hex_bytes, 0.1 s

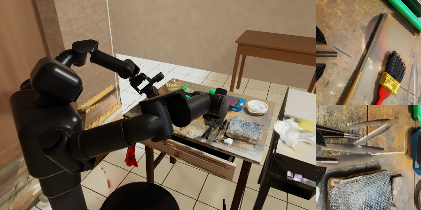R 293 686 905, 31 77 56, 87 0 -49, 27. L 45 733 1165, 67 74 -2, -3 0 -100, 26. Camera 765, 0 53 85, 100 0 0

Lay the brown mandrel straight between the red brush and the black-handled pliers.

800800800800800800B897E77F6821800800800B84
